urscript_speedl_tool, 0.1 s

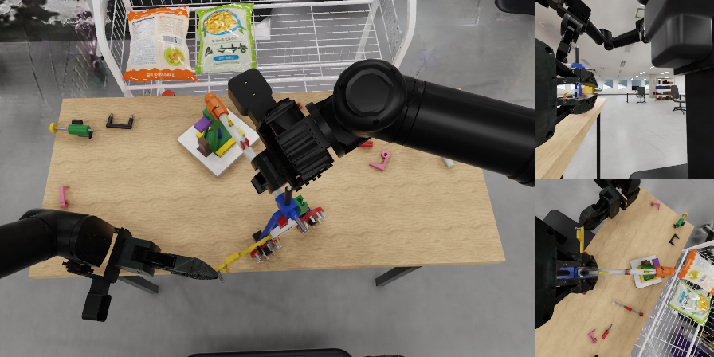R 4 663 275, -15 97 22, 83 0 56, 15. L -104 764 125, 98 0 -20, 0 100 0, 14. Camera 846, 0 92 38, 100 0 0

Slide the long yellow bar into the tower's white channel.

speedl(in_tool([0.000, 0.000, 0.000, 0.00, 0.00, 0.00]), a=5) # right
rq_move(255) # right
speedl(in_tool([-0.014, 0.000, 0.020, 0.01, -0.02, -0.01]), a=5) # left
rq_move(255) # left
